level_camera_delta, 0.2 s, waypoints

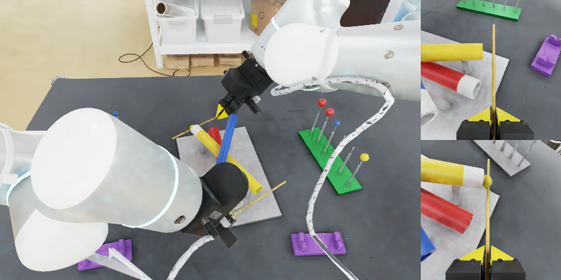R 25 533 554, -55 83 -7, -54 -29 79, 3. L 27 522 256, 40 87 28, 56 1 -83, 4. Camera 592, -1 75 66, 100 1 0

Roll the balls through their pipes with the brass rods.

R500500500500500500497 L498505502500500500496
